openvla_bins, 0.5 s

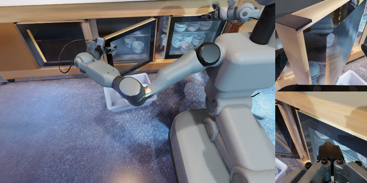R 445 -543 1192, -67 -21 71, 68 -57 47, 0. L -185 -317 1105, 33 -53 78, 94 26 -22, 101. Camera 1198, 0 -64 -77

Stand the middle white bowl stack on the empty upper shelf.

128 128 128 128 128 128 0 166 168 107 121 132 135 255
